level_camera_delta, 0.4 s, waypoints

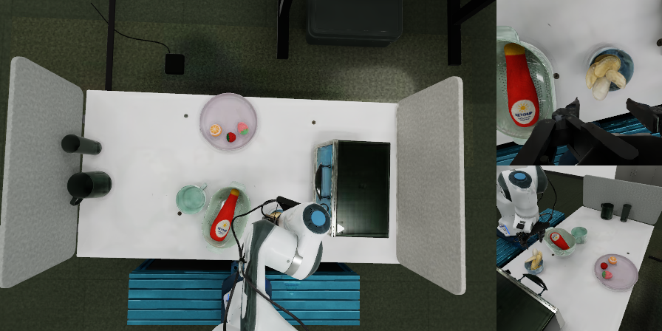R 132 890 -207, -8 96 -26, 95 -1 -32, 72. Camera 1065, 3 100 4, 100 -3 0

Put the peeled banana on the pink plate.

R500556484500500501492
